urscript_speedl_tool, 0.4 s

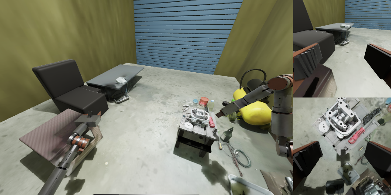R 484 443 463, -17 92 35, 90 0 43, 72. L -428 586 606, 0 22 98, 100 0 0, 72. Base. Camera 638, 0 57 82, 100 0 0

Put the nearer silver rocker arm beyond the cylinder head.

speedl(in_tool([0.000, 0.000, 0.000, 0.00, 0.00, 0.00]), a=5) # right
rq_move(0) # right
speedl(in_tool([0.000, 0.000, 0.000, 0.00, 0.00, 0.00]), a=5) # left
rq_move(0) # left
set_base([0.049, 0.012, 0.084])
